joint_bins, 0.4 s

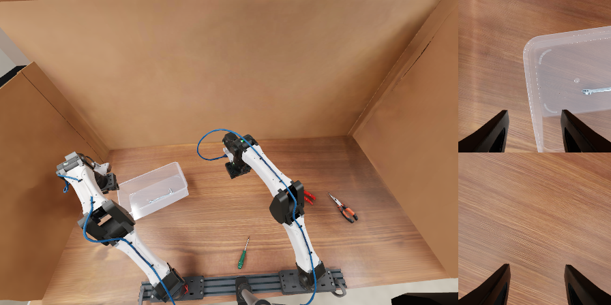R joints 30 133 136 -85 -3 8, 410 -6 158, 10 12 -99, 38 -92 -7, 46. L joints 41 132 137 -85 4 23, 369 554 166, 18 4 -98, 30 -95 2, 45. Camera -48 27 900, 63 -1 -78, -5 -100 -3

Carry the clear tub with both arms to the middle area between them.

128 132 135 123 128 129 123 132 132 130 130 130 118 125
